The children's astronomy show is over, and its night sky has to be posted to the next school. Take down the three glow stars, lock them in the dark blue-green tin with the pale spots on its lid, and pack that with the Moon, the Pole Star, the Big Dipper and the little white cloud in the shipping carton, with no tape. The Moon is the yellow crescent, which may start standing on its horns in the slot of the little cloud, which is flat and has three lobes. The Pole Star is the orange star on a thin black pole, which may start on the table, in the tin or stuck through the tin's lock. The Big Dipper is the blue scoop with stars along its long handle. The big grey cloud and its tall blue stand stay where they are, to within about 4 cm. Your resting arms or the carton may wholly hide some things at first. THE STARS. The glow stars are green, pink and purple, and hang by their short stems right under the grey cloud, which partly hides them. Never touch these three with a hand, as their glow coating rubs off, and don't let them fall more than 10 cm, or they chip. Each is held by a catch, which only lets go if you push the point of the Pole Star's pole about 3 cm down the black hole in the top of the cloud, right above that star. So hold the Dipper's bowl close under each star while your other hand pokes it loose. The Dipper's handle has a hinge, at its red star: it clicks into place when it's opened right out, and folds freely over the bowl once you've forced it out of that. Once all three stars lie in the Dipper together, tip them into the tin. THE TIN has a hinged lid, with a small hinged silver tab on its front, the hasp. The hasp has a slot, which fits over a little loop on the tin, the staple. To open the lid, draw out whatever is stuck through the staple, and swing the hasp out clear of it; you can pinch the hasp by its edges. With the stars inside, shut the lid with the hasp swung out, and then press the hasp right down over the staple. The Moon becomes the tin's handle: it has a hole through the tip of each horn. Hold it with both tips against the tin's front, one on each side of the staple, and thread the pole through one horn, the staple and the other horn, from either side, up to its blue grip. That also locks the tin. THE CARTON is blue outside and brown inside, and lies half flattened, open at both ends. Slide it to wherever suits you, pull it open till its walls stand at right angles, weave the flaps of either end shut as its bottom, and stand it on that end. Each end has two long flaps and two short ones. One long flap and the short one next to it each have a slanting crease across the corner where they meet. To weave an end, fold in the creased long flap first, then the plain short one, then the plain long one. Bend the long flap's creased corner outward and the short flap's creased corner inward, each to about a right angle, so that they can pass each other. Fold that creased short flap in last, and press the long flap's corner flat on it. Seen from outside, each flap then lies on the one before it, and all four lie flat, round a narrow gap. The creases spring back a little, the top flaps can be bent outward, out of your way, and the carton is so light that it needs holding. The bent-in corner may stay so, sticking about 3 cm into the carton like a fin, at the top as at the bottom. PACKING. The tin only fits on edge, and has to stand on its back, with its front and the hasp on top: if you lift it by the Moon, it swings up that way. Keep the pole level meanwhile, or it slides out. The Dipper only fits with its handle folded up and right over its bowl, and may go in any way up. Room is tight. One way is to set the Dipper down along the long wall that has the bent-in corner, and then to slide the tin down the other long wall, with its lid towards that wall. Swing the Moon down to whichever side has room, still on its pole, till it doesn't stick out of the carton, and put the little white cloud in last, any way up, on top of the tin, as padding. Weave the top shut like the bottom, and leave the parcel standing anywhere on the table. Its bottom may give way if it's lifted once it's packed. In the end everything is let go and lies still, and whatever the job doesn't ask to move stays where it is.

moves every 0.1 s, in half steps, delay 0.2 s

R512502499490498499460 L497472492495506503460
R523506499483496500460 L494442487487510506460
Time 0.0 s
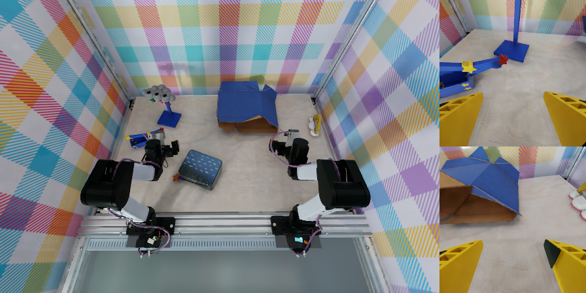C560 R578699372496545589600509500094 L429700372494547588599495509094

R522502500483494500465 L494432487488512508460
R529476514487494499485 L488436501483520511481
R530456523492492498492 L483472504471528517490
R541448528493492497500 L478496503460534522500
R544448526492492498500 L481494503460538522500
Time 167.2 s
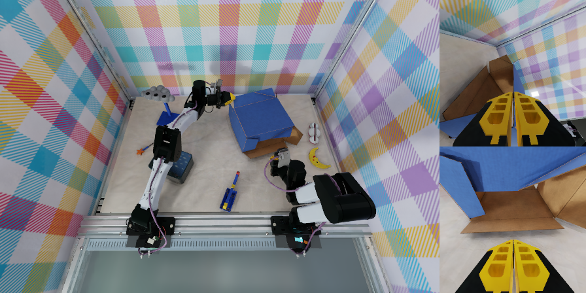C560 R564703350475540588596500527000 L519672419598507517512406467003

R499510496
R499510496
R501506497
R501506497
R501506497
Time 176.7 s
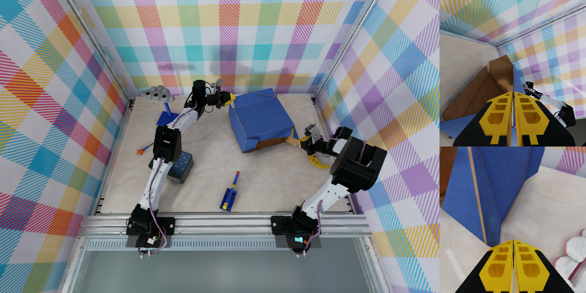C560 R600703373447556564577501563000 L519672419598507517512406467003

R443466487517500508500
R441466494517504508500
R442468500516508509500
R446470510514514507500
R452472515513520506500
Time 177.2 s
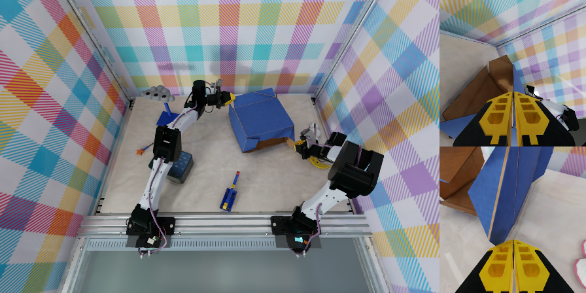C560 R592703369447552567579501561000 L519672419598507517512406467003

R458472521512524504500
R462472526511528502500
R465474531511530502500
R460474534513530501500
R459474535514526503500 L507500496
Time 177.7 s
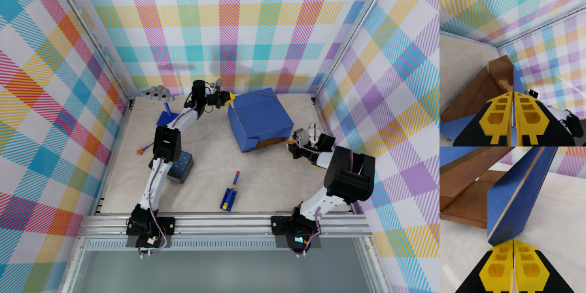C560 R585703370455552573586502552000 L519672419598507518513406467003

R462474533514524503500 L506500494
R468476521512514504500 L506500494
R472480509511504502500 L506500494
R482476473507500503500 L506500494
R490472442503502501500 L506500494
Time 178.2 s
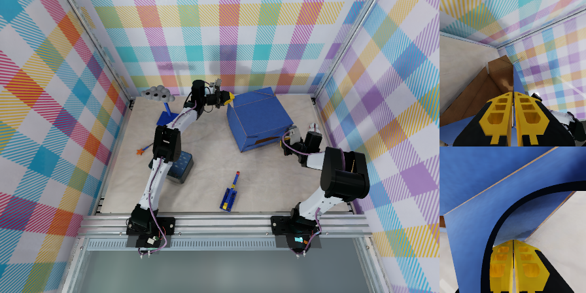C560 R580703375466553577592501539000 L518672420598507519513406468003

R495470417500504500500 L506500494
R499476426498504501500 L504500495
R500456425492510498500
R497432420485512496500
R488394428481516493500
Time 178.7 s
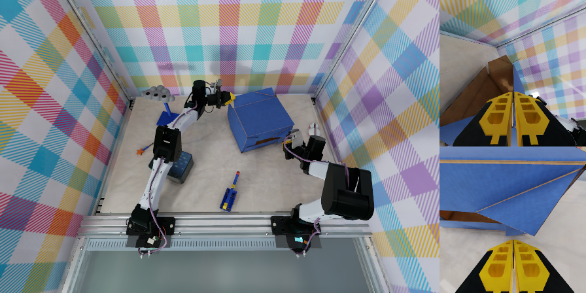C560 R579697366468553579593501538000 L519672419598507518513406468003

R483380446476520492500
R486428468476516497500
R493484471477512501500
R502532470478512503500
R501528480485508503500
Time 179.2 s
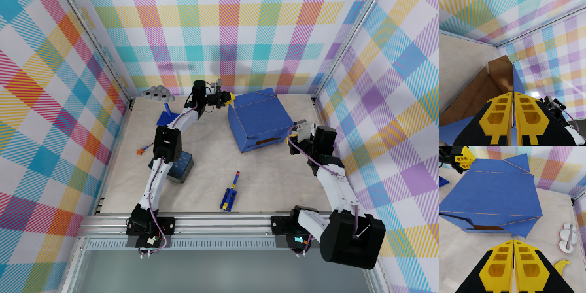C560 R577673359476557579595496532000 L519672419598507518513406468003

R499512491495506503500
R498504497
R496500498
R496500498
hold
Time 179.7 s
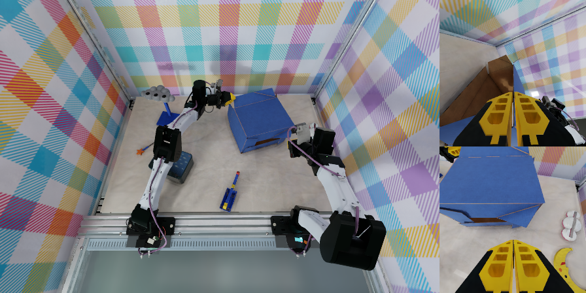C560 R578677356479563574596500528000 L519672419598507517512406467003

hold
hold
R499496503
R501496504
R501496504
